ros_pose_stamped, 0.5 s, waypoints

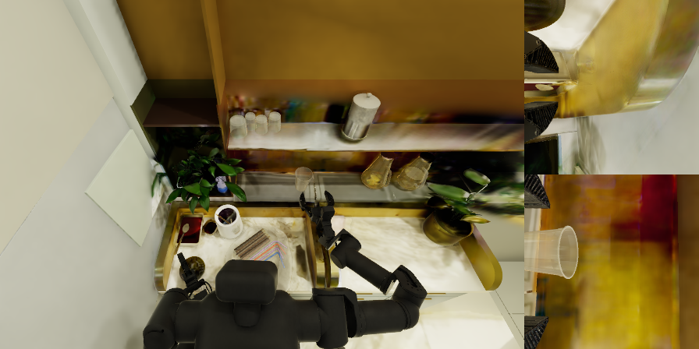R 569 -295 312, 100 9 1, 9 -100 0, 105. L 327 367 82, 82 55 -13, 17 -2 99, 31. Camera -99 -36 1255, 63 -1 -77, -1 -100 0
right_pose: {position: {x: 0.5691, y: -0.2954, z: 0.3124}, orientation: {x: -0.705, y: -0.030, z: -0.708, w: 0.030}}
right_gripper: {position: 0.1052}
left_pose: {position: {x: 0.3267, y: 0.3666, z: 0.0820}, orientation: {x: 0.392, y: 0.643, z: 0.597, w: 0.278}}
left_gripper: {position: 0.0314}

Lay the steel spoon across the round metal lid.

right_pose: {position: {x: 0.5691, y: -0.2951, z: 0.3122}, orientation: {x: -0.704, y: -0.029, z: -0.709, w: 0.031}}
left_pose: {position: {x: 0.3714, y: 0.3995, z: 0.0678}, orientation: {x: 0.386, y: 0.642, z: 0.603, w: 0.274}}
left_gripper: {position: 0.0322}
